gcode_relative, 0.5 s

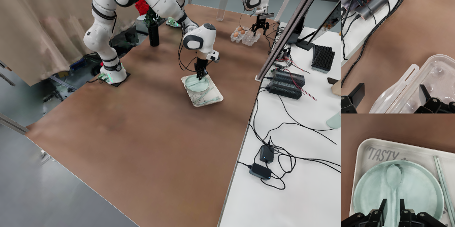R 589 -282 65, -1 0 -100, 84 -55 -1, 24. L 862 534 70, 34 -35 -87, -81 -59 -8, 88. Camera 821 -1098 778, -29 50 -82, 87 49 -2

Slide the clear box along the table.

T1 G91 G1 X-0.2 Y0.2 Z-2.2 A0.0 B0.0 C0.0 S23.6
T2 G91 G1 X0.5 Y0.0 Z-1.1 A0.0 B0.0 C0.0 S88.2
